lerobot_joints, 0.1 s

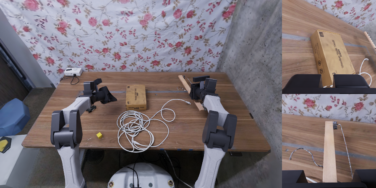R joints -14 129 104 -9 -24 -14, 601 -338 115, 84 21 -50, 24 -97 -1, 26. L joints 4 124 94 -7 41 -19, 546 172 117, 65 -61 -46, -25 -74 63, 0. Camera -100 -29 837, 70 3 -71, 3 -100 -2
{"right_j1.pos": -14.0, "right_j2.pos": 128.7, "right_j3.pos": 104.3, "right_j4.pos": -9.1, "right_j5.pos": -23.8, "right_j6.pos": -14.4, "right_grip.pos": 35, "left_j1.pos": 4.5, "left_j2.pos": 123.8, "left_j3.pos": 93.7, "left_j4.pos": -7.0, "left_j5.pos": 41.2, "left_j6.pos": -18.6, "left_grip.pos": 0}

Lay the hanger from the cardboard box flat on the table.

{"right_j1.pos": -14.9, "right_j2.pos": 135.5, "right_j3.pos": 113.8, "right_j4.pos": -8.1, "right_j5.pos": -15.4, "right_j6.pos": -8.5, "right_grip.pos": 0, "left_j1.pos": 4.1, "left_j2.pos": 128.5, "left_j3.pos": 95.0, "left_j4.pos": -2.4, "left_j5.pos": 37.3, "left_j6.pos": -23.8, "left_grip.pos": 0}
